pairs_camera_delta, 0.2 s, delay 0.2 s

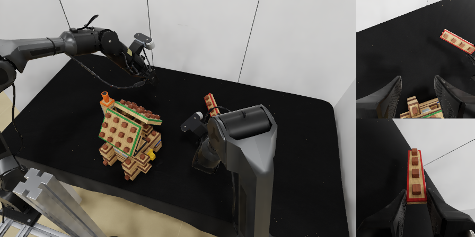R 127 6 817, 25 -49 83, 60 -60 -53, 31. L -91 -132 796, 47 32 82, 66 48 -57, 52. Camera 736, 0 -63 -77

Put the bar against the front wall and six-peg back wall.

R: position x=-16 y=-11 z=+0 rotation rx=+0.6 ry=+1.1 rz=-9.7 grip=-31 | L: position x=+51 y=+28 z=+4 rotation rx=-2.1 ry=+3.6 rz=+5.2 grip=+1
